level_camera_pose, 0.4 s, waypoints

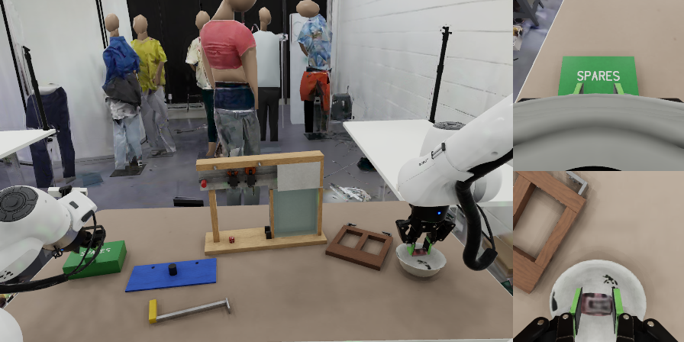R 395 524 728, 0 99 17, 100 0 0, 38. L -468 489 740, -13 72 68, 98 0 18, 45. Camera 581, -2 37 93, 100 4 0
R599631432500599517600500500038 L383622435487572568598500518045

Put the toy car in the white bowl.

R599633433500598518600500501000 L383622435487572568598500518044
